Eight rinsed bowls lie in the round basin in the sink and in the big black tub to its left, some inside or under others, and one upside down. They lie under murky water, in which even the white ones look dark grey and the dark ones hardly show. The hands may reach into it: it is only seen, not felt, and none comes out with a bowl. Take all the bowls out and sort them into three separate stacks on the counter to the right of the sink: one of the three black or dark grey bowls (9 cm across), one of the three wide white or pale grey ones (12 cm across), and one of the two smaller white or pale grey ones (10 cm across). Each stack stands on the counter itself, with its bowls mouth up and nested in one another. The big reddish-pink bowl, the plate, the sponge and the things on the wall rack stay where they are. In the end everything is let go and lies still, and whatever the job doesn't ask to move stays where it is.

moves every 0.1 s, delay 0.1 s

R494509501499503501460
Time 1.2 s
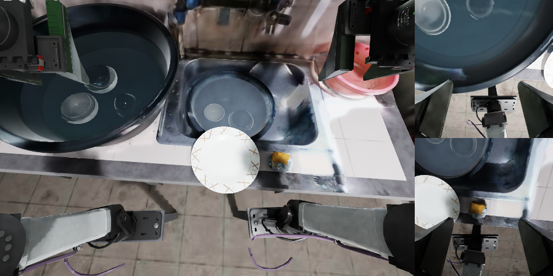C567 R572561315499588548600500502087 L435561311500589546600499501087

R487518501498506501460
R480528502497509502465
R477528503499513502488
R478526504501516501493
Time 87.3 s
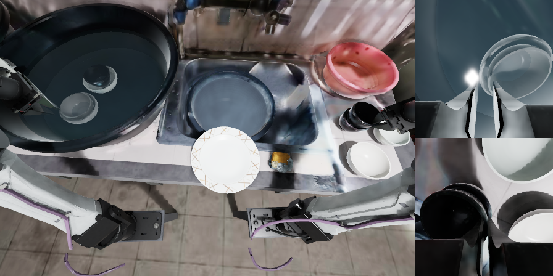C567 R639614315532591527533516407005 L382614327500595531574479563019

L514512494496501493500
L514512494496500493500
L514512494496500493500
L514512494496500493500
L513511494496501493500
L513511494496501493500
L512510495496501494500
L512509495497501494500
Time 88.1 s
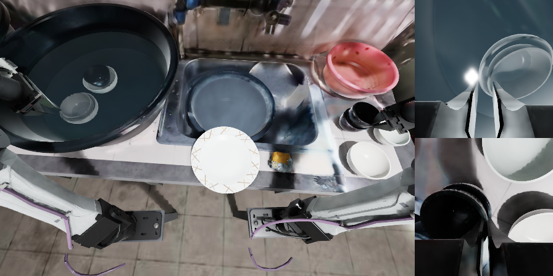C567 R639614315532591527533516407005 L382615327501595531574479564019

L511509496497501494500
L511509495497500494500
L511508495497500494500
L511508495497500494500
L509509495496500495500
L507511494495500497500
L513512491494500494500
L518512488493501491500
L519512487493501490500
L519512488493501490500
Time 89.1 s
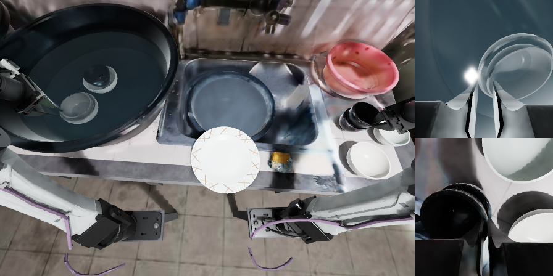C567 R639614315532591527533516407005 L383616327502595530574479564019

L519511488493501490500
L518510489494501491500
L517509490495501491500
L514506493496501493500
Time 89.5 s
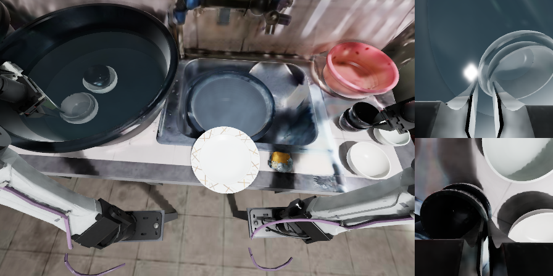C567 R639614315532591527533516407005 L384617326504596528574478564019

L512505495497501494500
L510503496498501495500
L507502498499501496500
L505500499500500497500
L505500500
L505500499
L506500499
L506500499500501497500
L506500499
L506500499
L506500499
L506500499500500497500
L506500499
L505500499
L506500499
L506500499
L506500499
L505500499
L506500499
L505500499
L504500499
L504500499
L504500499
L504500499
L504500499
L504500499
L504501499
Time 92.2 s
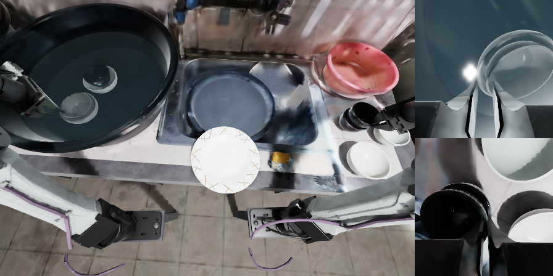C567 R639614315532591526533515407005 L384617326505596528574477564019

L503501498
L503500498
L502500499
L501500499
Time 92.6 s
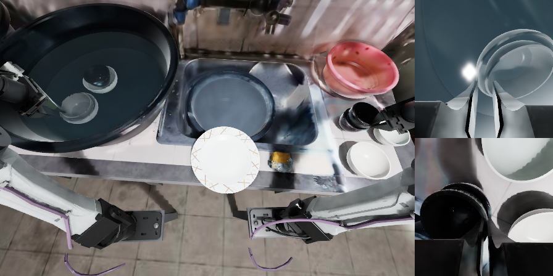C567 R639614315532591526533515407005 L384617326505596529573477564019

R501505499 L501500499499500499489
R502510498499501499497 L501500499499500499489
R501514499 L500504502500500500494
R501517499 L498507505501499501500
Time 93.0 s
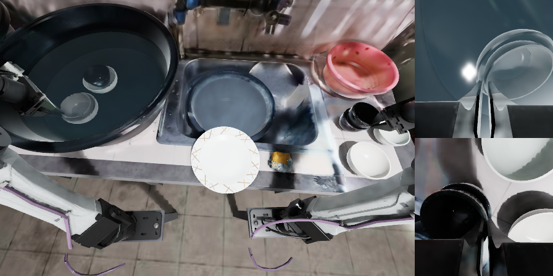C567 R639615314532591526533515407005 L385617326506596529573477564008

R502514499 L498510505
R503509500 L499511505
R503507500501500499522 L498509505
R502506500500500499522 L497507505
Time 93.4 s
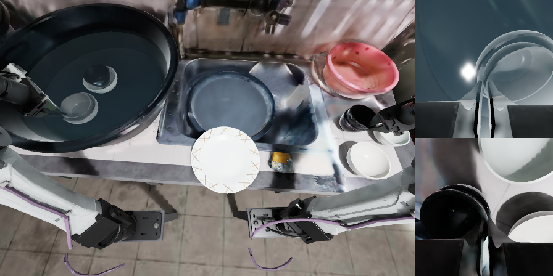C567 R639617314532591526533515407006 L385618327506596529573476565008

R501507500500500499518 L497506504
R501507499 L498506503
R501507499 L498506502
R500507499 L498506502
R500507499 L498506502
R500507499 L498506502500501500492
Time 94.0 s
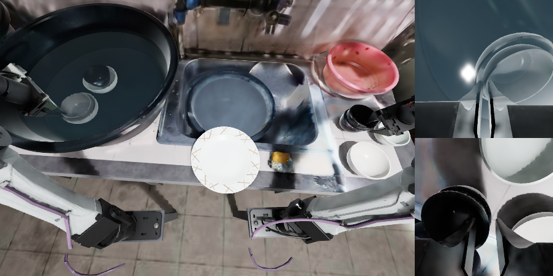C567 R639617314533591526533515407026 L385618327505595529573476564008

R500507499 L498506502500501500492
R500507499 L498506502
R500506499 L498506501
R501503500 L498506501
